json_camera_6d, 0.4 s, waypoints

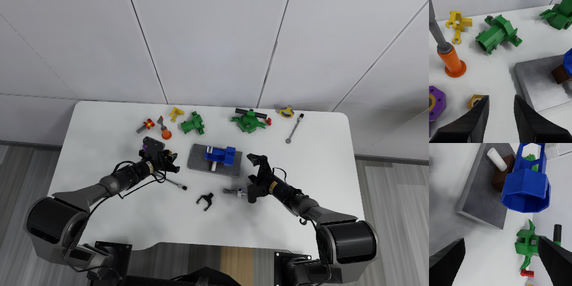R 134 89 910, -47 -39 79, -12 -86 -50, 88. L -165 42 932, 43 -27 86, 87 37 -32, 32. Camera 958, -1 -38 -92
{"right": {"position": [0.134, 0.089, 0.910], "rotation": [-0.875, 0.327, -0.356, -0.118, -0.860, -0.497], "gripper": 0.088}, "left": {"position": [-0.165, 0.042, 0.932], "rotation": [0.230, -0.889, -0.395, 0.875, 0.367, -0.316], "gripper": 0.032}}

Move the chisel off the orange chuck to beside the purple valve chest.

{"right": {"position": [0.134, 0.089, 0.910], "rotation": [-0.876, 0.326, -0.356, -0.118, -0.860, -0.497], "gripper": 0.089}, "left": {"position": [-0.236, -0.035, 0.918], "rotation": [0.181, -0.651, -0.737, 0.877, 0.446, -0.178], "gripper": 0.033}}
